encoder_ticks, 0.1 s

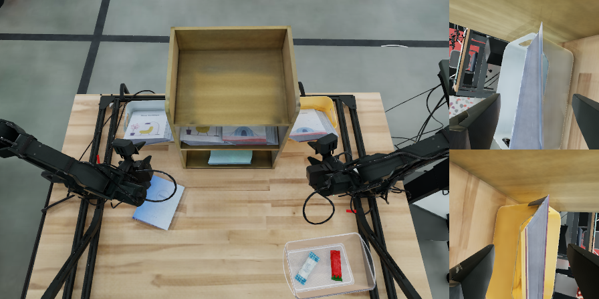R joints 16 53 26 -38 57 -20, 93 -261 135, 74 44 -50, 49 15 86, 56. L joints -18 61 22 -38 -66 -6, 101 273 128, 84 -39 -39, -48 -17 -86, 55. Camera -304 10 1029, 41 1 -91, 0 -100 -1
2225,2656,2339,1611,2696,1815,56,1839,2747,2301,1616,1294,1977,55

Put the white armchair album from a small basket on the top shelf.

2199,2579,2310,1606,2686,1778,55,1839,2747,2301,1616,1294,1977,55
